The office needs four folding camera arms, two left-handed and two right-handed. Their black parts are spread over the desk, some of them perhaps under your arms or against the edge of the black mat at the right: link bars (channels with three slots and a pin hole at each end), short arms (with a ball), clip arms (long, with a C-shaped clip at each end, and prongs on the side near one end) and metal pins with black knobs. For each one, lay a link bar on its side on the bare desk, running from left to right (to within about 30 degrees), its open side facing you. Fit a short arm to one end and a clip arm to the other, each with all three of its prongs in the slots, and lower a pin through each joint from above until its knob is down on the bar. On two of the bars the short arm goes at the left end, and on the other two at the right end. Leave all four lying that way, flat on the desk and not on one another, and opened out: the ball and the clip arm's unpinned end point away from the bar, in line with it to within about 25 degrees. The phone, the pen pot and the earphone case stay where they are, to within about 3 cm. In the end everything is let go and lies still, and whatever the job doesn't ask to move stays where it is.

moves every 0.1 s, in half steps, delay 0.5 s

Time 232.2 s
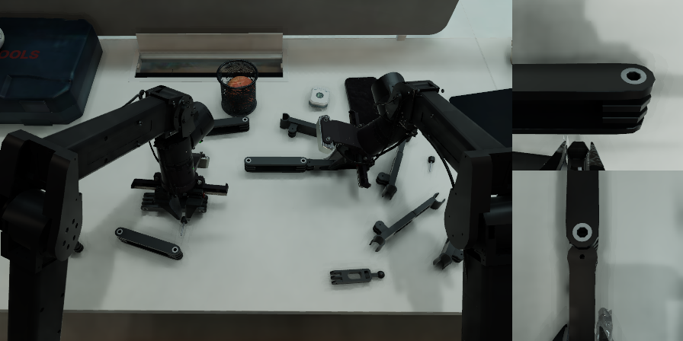C559 R535678361441581502502499600014 L464675330497595469599500490012

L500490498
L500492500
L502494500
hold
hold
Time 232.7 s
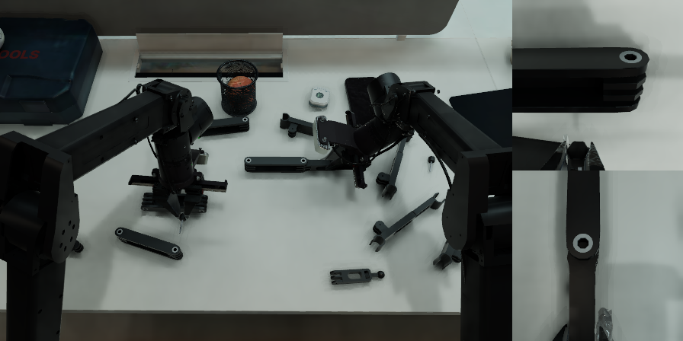C559 R534678361441581502502499600014 L464674330497595469599500490012

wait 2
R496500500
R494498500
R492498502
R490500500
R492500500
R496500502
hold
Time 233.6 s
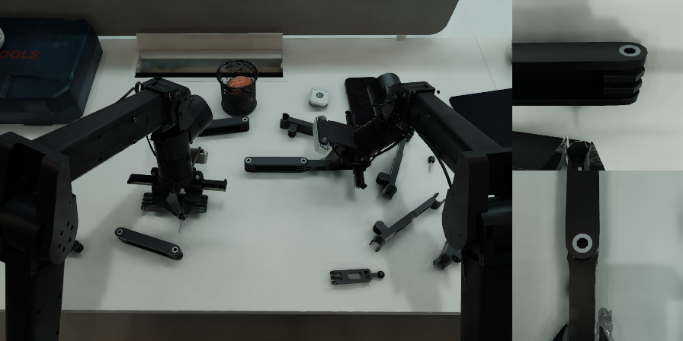C559 R534679361441581502502499600014 L464673330497595469599500490012

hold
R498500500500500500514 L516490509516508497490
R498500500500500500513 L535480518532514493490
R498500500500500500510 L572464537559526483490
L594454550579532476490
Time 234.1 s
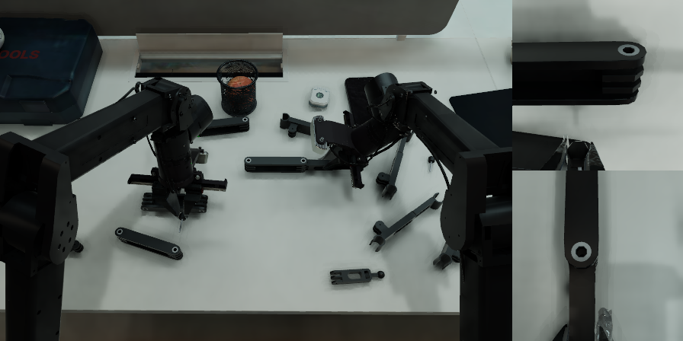C559 R533678361441581502502499600014 L464673330497595469599500490012

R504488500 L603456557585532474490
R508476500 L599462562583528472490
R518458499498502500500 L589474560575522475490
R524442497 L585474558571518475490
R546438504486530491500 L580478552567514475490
